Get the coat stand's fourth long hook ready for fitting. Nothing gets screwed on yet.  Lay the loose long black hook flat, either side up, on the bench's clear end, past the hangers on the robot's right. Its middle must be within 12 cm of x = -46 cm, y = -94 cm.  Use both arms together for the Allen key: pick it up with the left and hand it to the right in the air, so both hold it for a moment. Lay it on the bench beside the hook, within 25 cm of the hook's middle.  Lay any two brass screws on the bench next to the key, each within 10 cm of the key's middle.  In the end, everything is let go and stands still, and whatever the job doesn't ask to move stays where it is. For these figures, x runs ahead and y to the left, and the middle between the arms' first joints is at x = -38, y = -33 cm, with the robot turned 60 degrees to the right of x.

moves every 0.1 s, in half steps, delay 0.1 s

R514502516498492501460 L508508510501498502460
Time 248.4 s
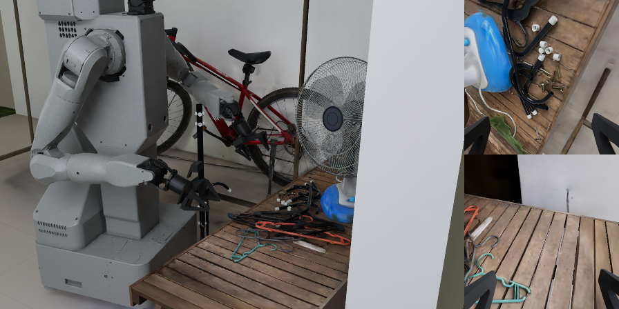C520 R485676609587536465464496407089e338667670 L526681732554583482422556528089e449635839

R527506533497486503460 L518510519499498503460
R553508559494474506460 L533526537500494506460
R572508576492466507478 L544534552503492508467e477518495
R584510587488460509493 L555544565502490512482e478520491
R589514587486458509500 L559552570501488515495
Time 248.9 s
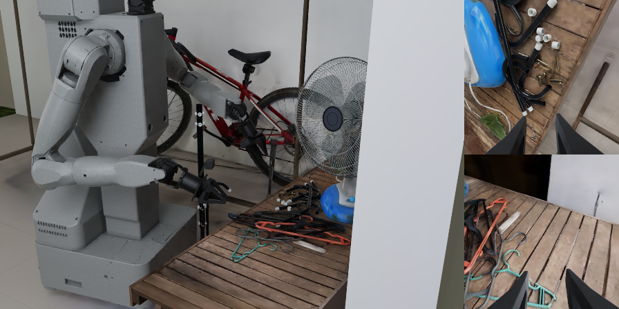C520 R496679624590539482484492402032e343670662 L534685740551585485419553526023e447635839

R593516588486454509500 L554560568502488518500
R593516581486454509500 L565548574505488515500
R595520581484454510500 L575540573503488514500
R599526587483452511500e618504413 L583532572503488514500e528512477
R605534598483448511500e636498417 L581536571504488516500
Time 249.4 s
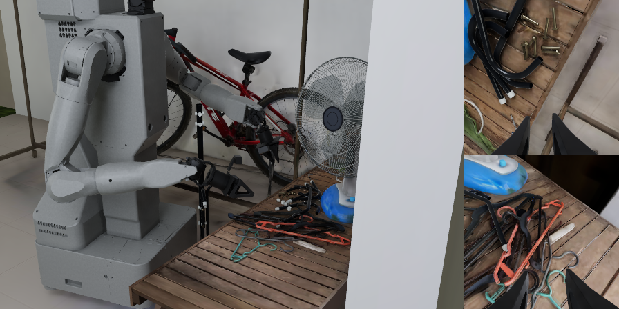C520 R517684647588547513523483404032e362673643 L547700759538592492410538521020e449637837

R612540604481442511500e654490421 L577538566504486516500
R609540597481444511500e658484430 L581532565504486516500
R594534579482452509500e639482444 L551514537501492508500
R594534577482452509500e642476453 L555512535501492508500
R580530563484458508500e625476464 L532512518501496508500
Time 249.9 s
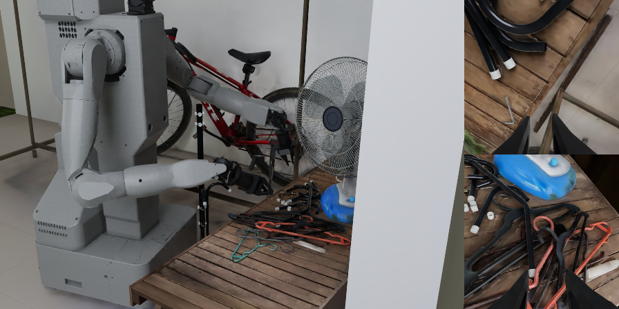C520 R533691665577554534553478418032e385672632 L564708774526597499404526514020e458639830

R579532561484458508500e628472473 L551520537504490511500
R571526549485466505500e611474483 L537506521500494506500
R571528551487466505500e612470494 L555512534501492508500
R562520548491472503500e596472502 L538506523500494506500
R561522550491470503500e600470511 L551512535503490509500
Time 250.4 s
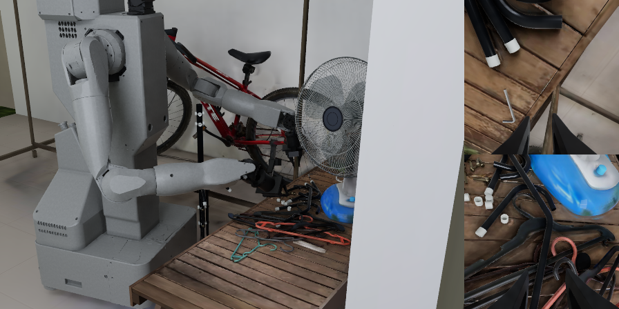C520 R548700677560564548575474439032e408667627 L572713782516599503402516510020e465639825

R548518538491476503500 L534504513502496506500
R553522541491476505500 L547510524501494508500
R542518540493476505500 L532504512500496506500
R552530545489472504500 L538508523503492508500
R558528554491468503500 L544508520502494510500
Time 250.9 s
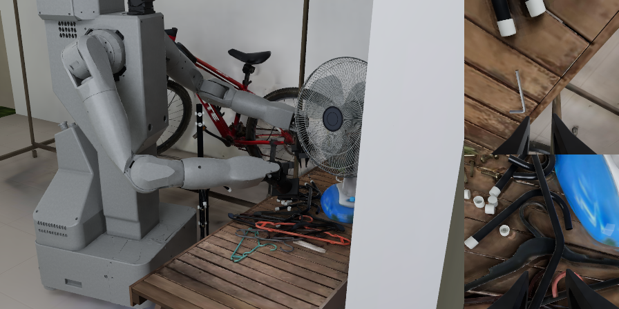C520 R559707688544571555589475461032e429659631 L580716790509599507400508506020e474639817

R545518537492480503500 L533508516500494506500
R538506535494484502500 L532500506499494504500
R536514540494478502500 L531502508500496506500
R525534523493482505500 L526508514502496506500
R521516524496488501500 L522500503499496503500
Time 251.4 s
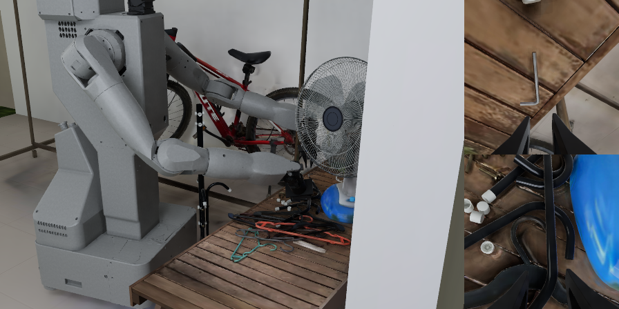C520 R568714696531576557595476481032e447649641 L587719796501600509400501502020e482638809

R512498521500494500500 L513498495
R504498511 L505498496
R498502505 L503498497
R494506502
R494506500
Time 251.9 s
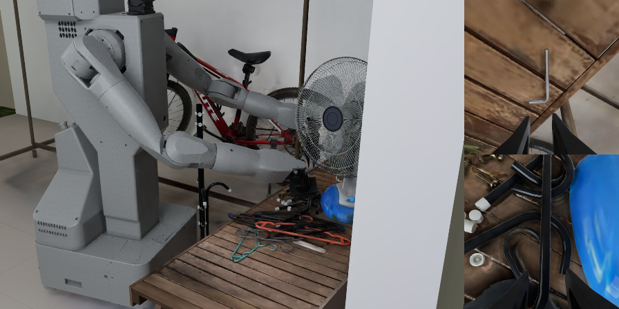C520 R571713700528576558596476485032e453646646 L589719796500600509400500500020e485637806

R494506500 L501500496
R497504499 L501500496
R497504499
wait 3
R501506502 L498506501
R504510505 L497512499
R502510506 L497512499
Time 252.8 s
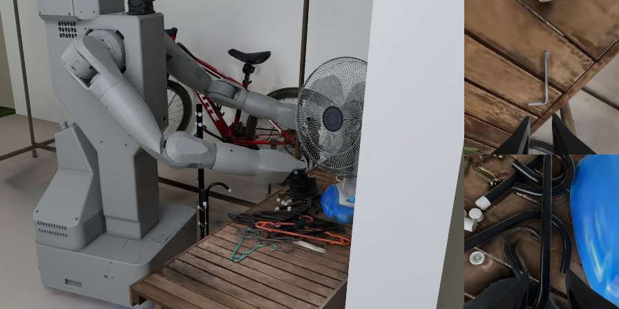C520 R571714699528576558596476485032e453646646 L589719796500600509400500500020e485638806

R503508509 L497512499
R506504517 L497514499
R504504518 L498512501
R505504513500502500500 L498512501500498500500
R508506510 L498514501
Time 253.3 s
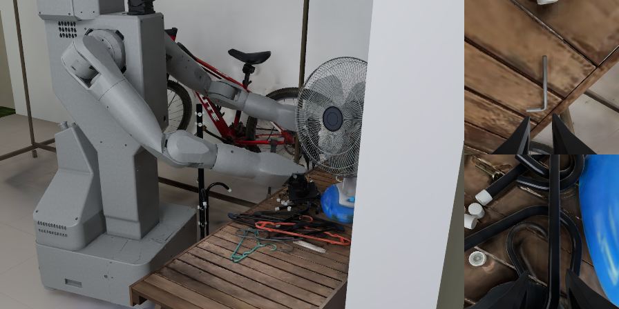C520 R571718700527577558596477485032e453645648 L588722795500600508400500500020e485638805

R507504508 L498512501
R506502511e510490503 L498510501
R509504512e510490505 L498514501
R508500505 L498512501502498499500
R510502503 L497514499
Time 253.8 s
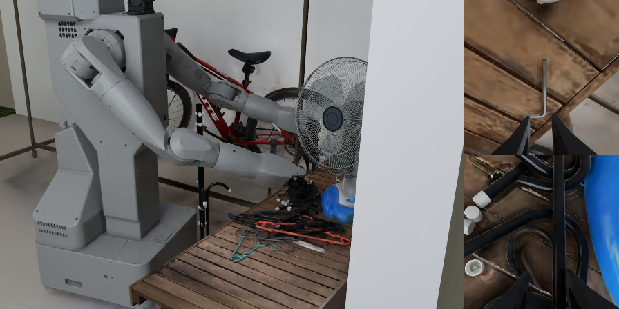C520 R571721702527577558596478485032e455644650 L588724795500600508400500499020e485639803

R509504507499502498500 L499514498
R508502510 L500512500
R507502512 L498512501
R509506512 L500514500500498500500
R508504510 L501512502
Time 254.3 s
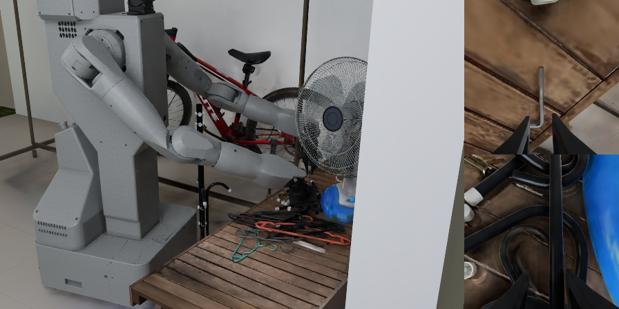C520 R572724702528577557596477484032e456643653 L587727795499600509400499498020e485640802

R507500512500502500500 L500510500
R507502512 L504504499
R507502512 L502502499
R505498509 L503504501
R505494507e506492494 L503508501
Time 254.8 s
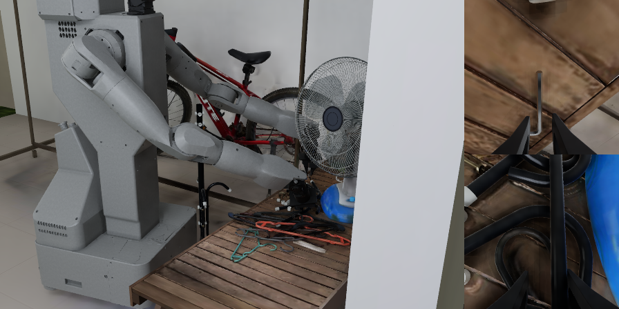C520 R572726703529577557596477483032e458641656 L587729795499600509400499497020e485640800

R504494505e505494492 L500508500
R506494500 L501508497
R508494497 L502510499
R500500500 L500500500
R500500500 L500500500500500500500
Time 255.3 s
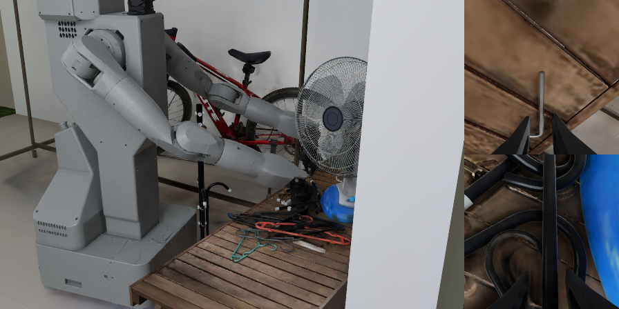C520 R574725704529577557596477483032e459640656 L587730796499600509400499497020e486640799

L496502501
hold
hold
hold
hold
hold
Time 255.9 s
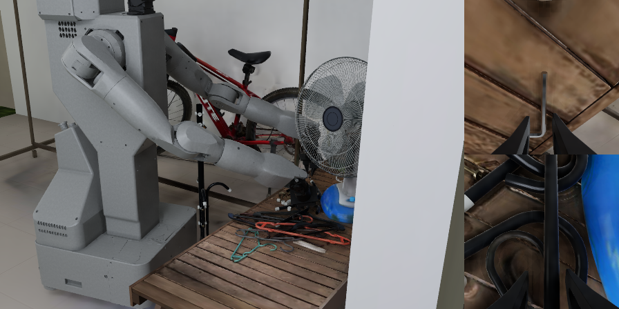C520 R573725704529577557596477483032e459640656 L588730795499600509400499497020e486640799

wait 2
R500500500500500500468 L500500500500500500480
R500500500500500500468 L501500502500500500480
R500500500500500500484 L503500501499500498494
R500500500500500500488
R500500500500500500488
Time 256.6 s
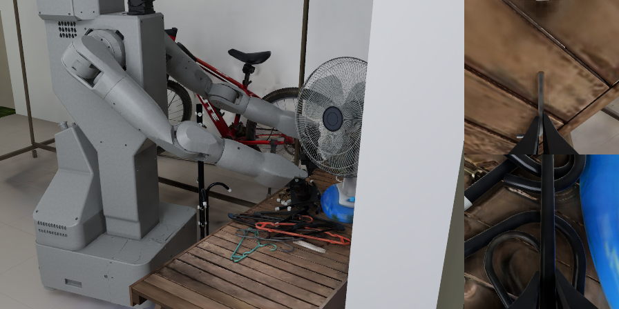C520 R574724704529577557596476483013e459640656 L587730795499600509400499497004e486640799

R498500501500500500488
hold
hold
hold
hold
R498492505503500497490 L498492501
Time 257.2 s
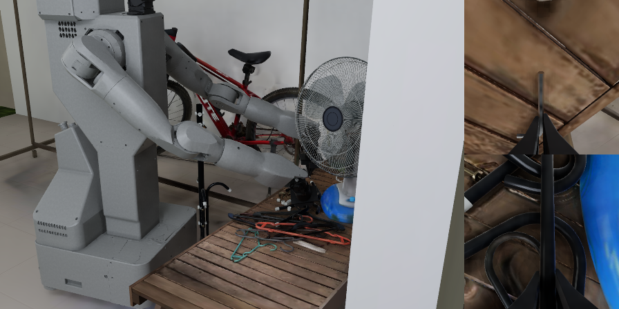C520 R574724704529577557596476483013e459641655 L587730795499600508400499497004e486640800

R493484511506500494490 L500482500
R488482519506500494490 L499468498
R480492522505502496490 L502456495
R471486525 L495446491496502499497
R468474529504500499490 L486442486489504500497
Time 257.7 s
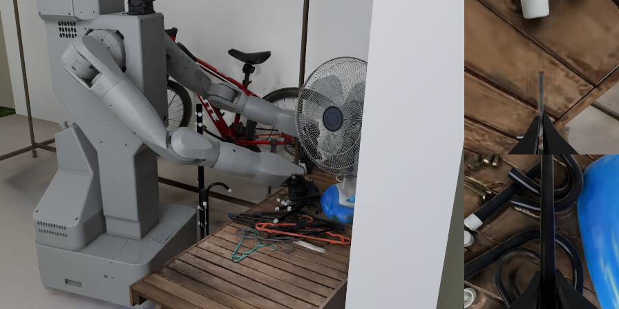C520 R572720708532574559595473482013e454645650 L586726793498600508400498498004e484640803

R459448523 L464454470481506500497
R450432516 L446470458475508502497
R442424487503506501490 L433482450472512504497
R436428459502514506490 L432484446470512505497
R435460413502526512490 L432482442470512505497
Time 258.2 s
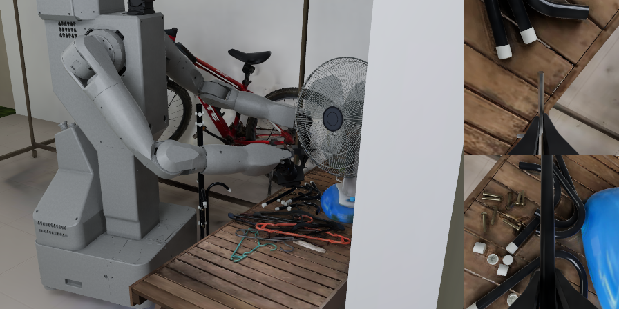C520 R560704713534573560594473479013e442652637 L576716784498599487400498504004e474641815

R440486379501534515490 L437478442472512504497
R438504363500538517490 L436476440470510505497
R434508364501536515490 L437474442470510505497
R435506372502534512490 L437474442472510504497
R434506377502534512490 L436476440472510506497
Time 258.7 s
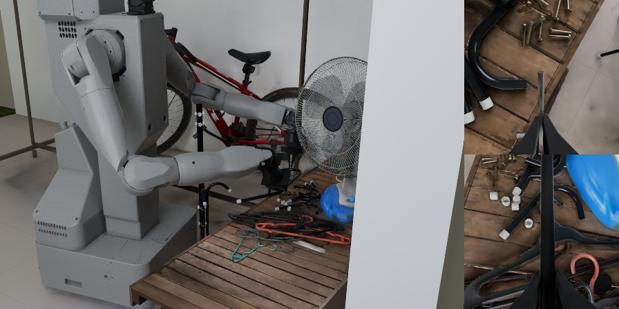C520 R546698683542576549586485451013e422658618 L561710768492591460401497512004e462644821

R433508378502536512490 L437474438472510506497
R432510376502534510490 L440472439472510504497
R431514378502534510490 L440470432470510505497
R429518379502534510490 L437472431470510506497e468512505
R428518382501532508490 L440470432470508506497e472510504
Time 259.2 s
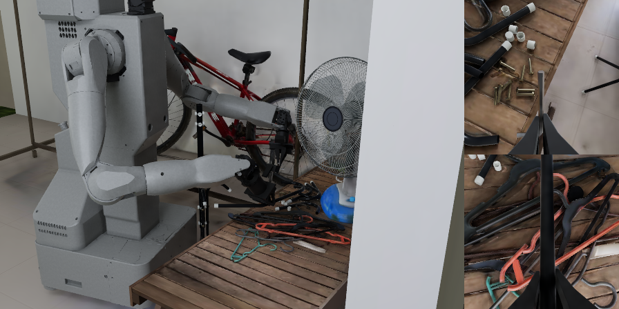C520 R532698651549579536567492426013e400660607 L546703754486578439402497520004e453648824

R426520384500532506490 L443466437472508506497
R428522383500532506490 L445468435472508506497
R427524386500532506490 L444464433472508506497
R428526388501532504490 L441464430472508506497
R428528388501530502490 L441464432472508506497
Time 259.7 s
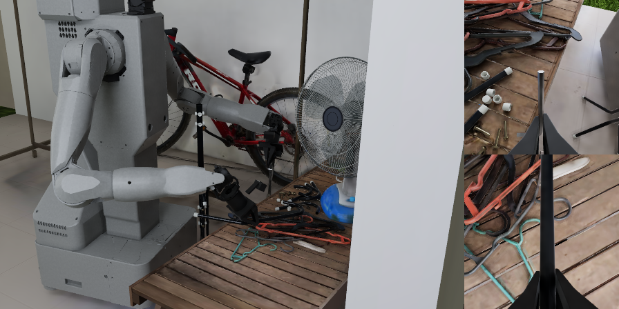C520 R517701619555581521542494410013e378660604 L532695738478560423403498526004e446651823

R426532389501530502490 L445462435472508506497
R427530390501530502490 L447460434471508508497e478516487
R427530390500530500490 L448460434473508508497e483514487
R429532392500530500490 L450462437474508505497
R429536392499530498490 L456462442476506504497
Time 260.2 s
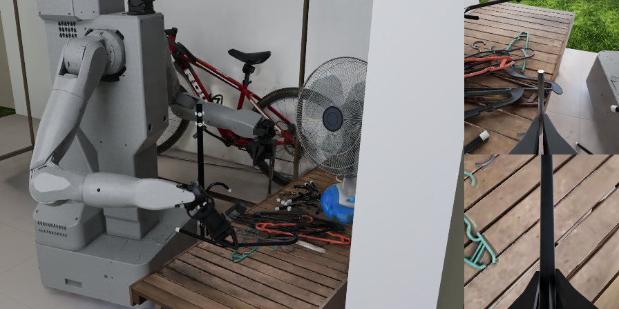C520 R500705588559580504515494401013e361660606 L519687722470538413405498532004e439656818

R429536392499530498490e451494511 L456462442477504506497
R437550412499526498490e461496510 L460466448481504505497
R446556422499522498490 L464468453481506505497
R465564451500514500490 L471474461484504504497e495508487
R479568471500508500490 L476474464486504503497e497506491
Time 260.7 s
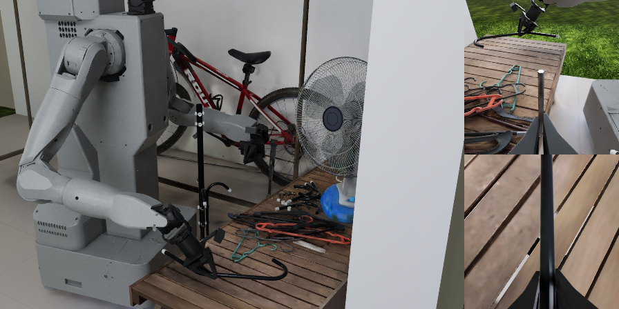C520 R485715563560579488492491401013e352659609 L510679710466521408406499535004e434661813

R492560496 L480478473490504502497
R500546506 L486480478490502502497
R505526502 L490482484492502501497
R508514497 L490486484494502500497
R505506496 L495490491
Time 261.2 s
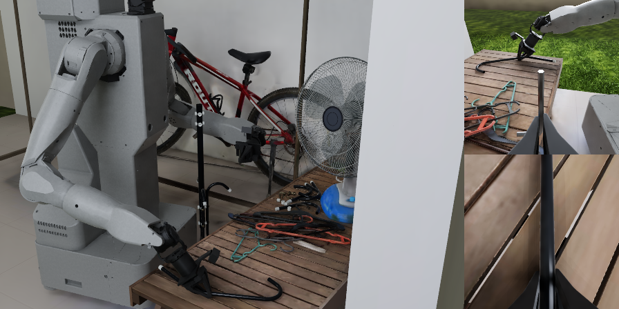C520 R482728562559579488490492401013e353661612 L505676705464513408407499536004e432662811

R506500498 L497490497
L499492496
L499492496
L501492497
L501492497
L499494498
L499496498
hold
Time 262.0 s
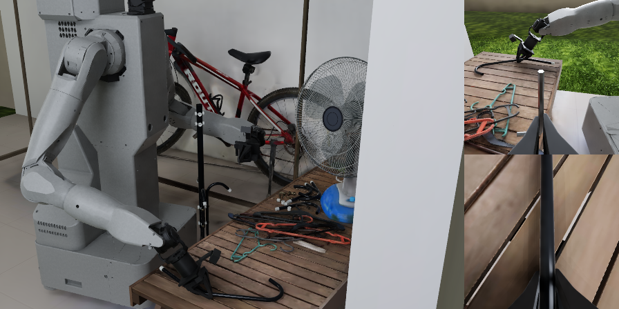C520 R483728561560579487490492401013e354661612 L504676704464513408407499537004e432663811

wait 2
R498496501500500500516
R496492501500500500516
R491466503500500500513
R485442505
R488422536507490491500
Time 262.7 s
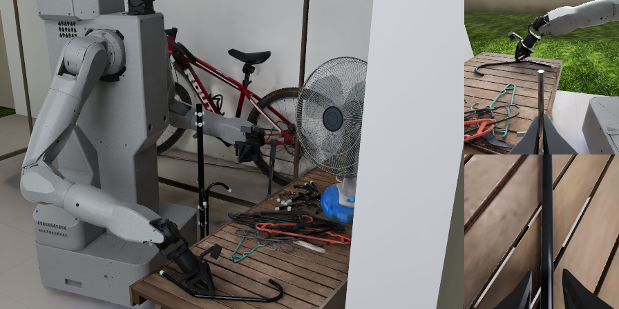C520 R484722562561578487490492401027e353661612 L504676704463512408407500537004e432663811

R490418565514482484500
R499440603520472478500
R511462626524466472500
R515478635526466472500
R513480631525468470500
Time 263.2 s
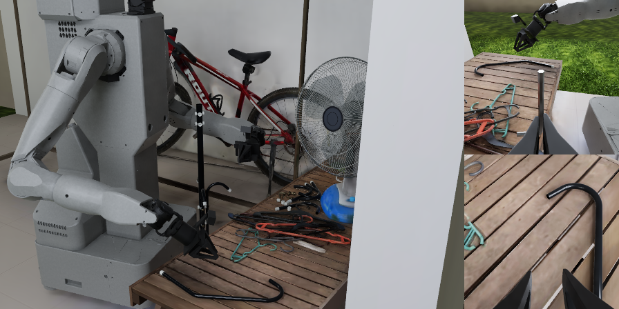C520 R487704583576563513511506401027e344658612 L504676704463512408407500537004e432663811

R514476633525468470500
R516470632525468470500
R517468630525468470500
R518466627523470468500
R520464627523470468500
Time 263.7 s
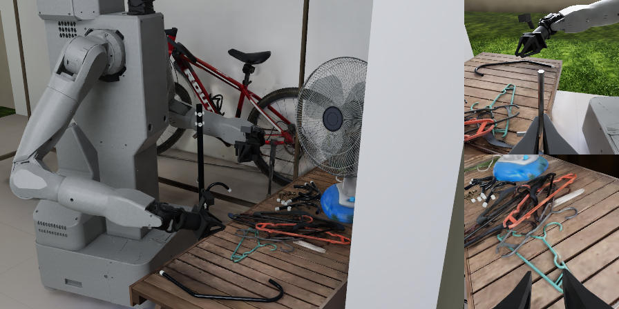C520 R491697618581534549545519413027e344661618 L504676704463512408407500537004e432663811

R521458624523470468500
R522458622523472468500
R522458622523472468500
R521458624523472470500
R521456624523474468500
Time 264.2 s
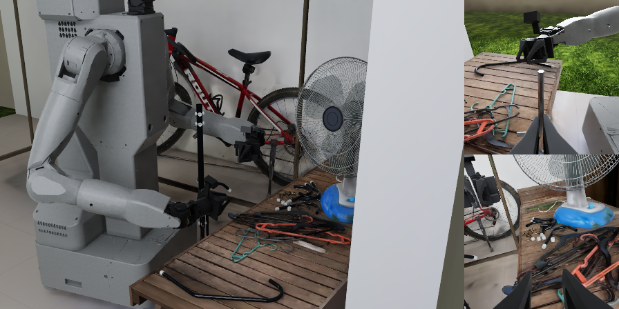C520 R495686651568499573572518433027e353668628 L504676704463512408407500537004e432663811

R520454620521474469500
R520454620521474471500
R519458606518478474500
R518462591517482477500
R514470574513484483500
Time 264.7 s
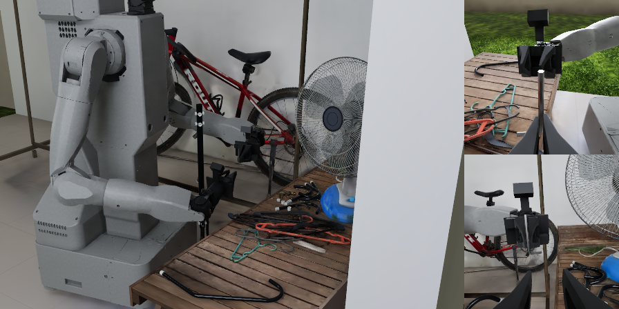C520 R499676681545470584589506455027e367673639 L504676704463512408407500537004e432663811

R513478559510488486500
R508482540507492489500
R506488528506494494500
R502496512
hold
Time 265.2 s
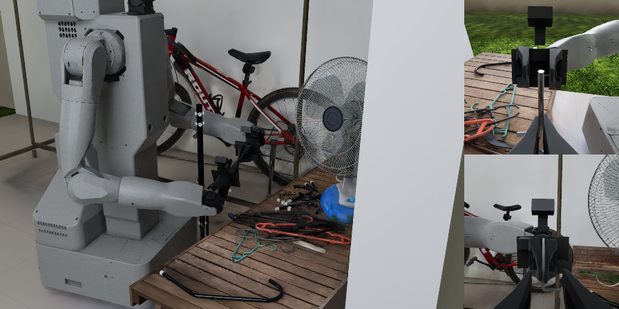C520 R501671693534460585593499463027e375675646 L504676704463512408407500537004e432663811

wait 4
R504496518
R509490537
R513482553
R514476557
R512478540
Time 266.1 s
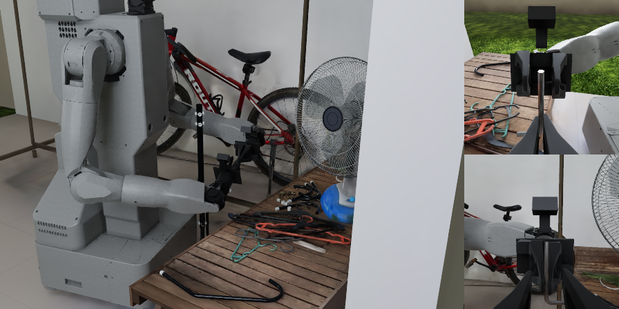C520 R502669700534460585593500463027e376676649 L504676704463512408407500537004e432663811

R511484526
R507492512
R503496503
hold
hold
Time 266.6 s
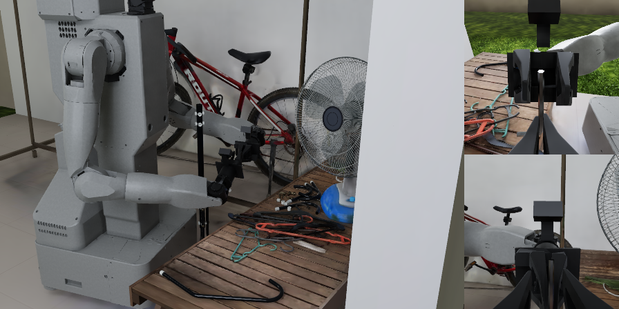C520 R504667705533459585593500464027e378676652 L504676704463512408407500537004e432663811

R504498499500500500473
R506498498500500500473
R506500498500500500487
hold
hold
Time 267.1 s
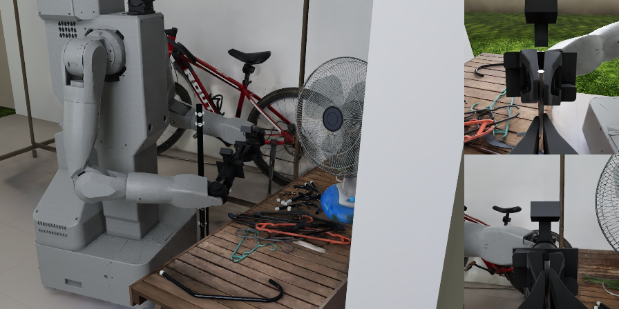C520 R505667705533459585593500464004e379676651 L505675704463512408407500537004e432663811

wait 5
R499502496 L502500506500500500527
R498502494 L503500509500500500527
R491512476496500501497 L512498532500500500520
R483522457 L517496553
R477544425480500509497 L525494587504496499500
R474560403466502517497 L527502616510494498500e498448582
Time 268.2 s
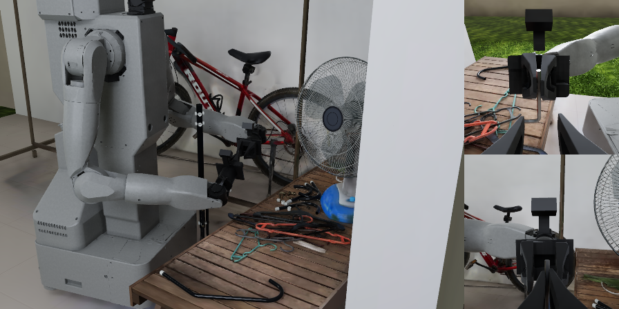C520 R504668700533462586593499464004e378675648 L507672709464511407407501537029e432661813

R469570390455500523497 L520506633513490500500e487434598
R478546427471500515497 L510510588511494500500
R478546427467500516497 L504510588512492498500
R473556414457502522497 L506502600509490497500
R466566389448502527497 L505504626512488498500
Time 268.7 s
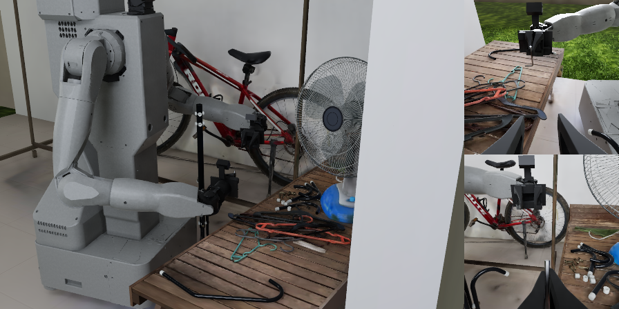C520 R499681679537495593593502463004e371671629 L512671735471518406405501530029e430650830

R466568365444506529497 L502510618515492499500e477430572
R466568370446504526497 L502506599511492500500e484434563
R466560381447504525497 L502510582511494500500
R466560381448506527497 L506506570508494499500
R466554381447506525497 L502508548504494501500
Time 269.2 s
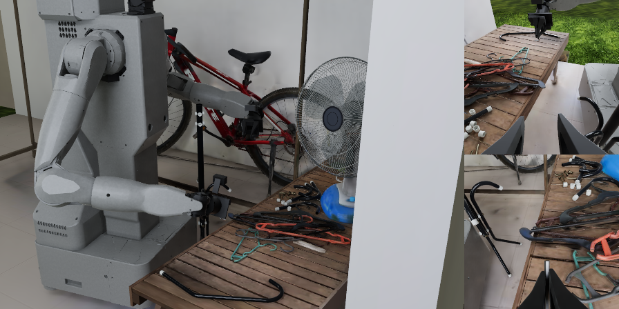C520 R491699649537546581590506456004e364660606 L514670760478528406403501523029e424637844

R469552377447508525497 L499508532
R468550375447510525497 L499508520e503474520
R467548378449510523497 L502506510e509472520
R470546392454508521497 L501508508
R471546402458508519497 L503504508
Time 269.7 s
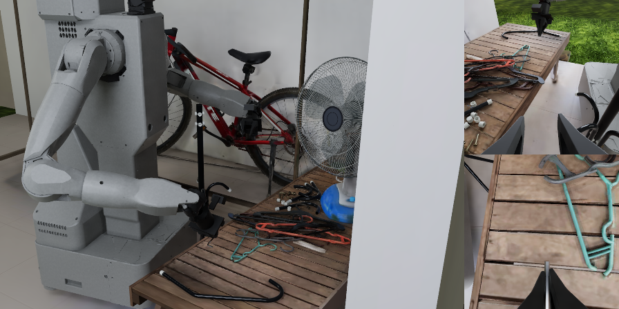C520 R484713620527583548584503447004e362650591 L513671764479527406402500521029e423633847

R482550432472506512497 L505504507
R489556457484504508497 L505504507
R491552480493502505497 L504502505e508484510
R497540497 Le509482512
R499526504
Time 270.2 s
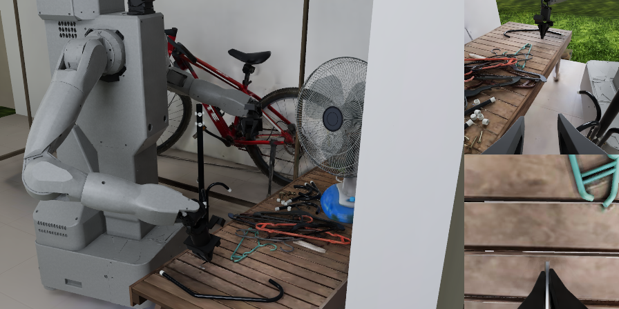C520 R480726606521593530582500442004e363647588 L514671765481528406402501520029e424632848

R499520504
R500510500
hold
hold
hold
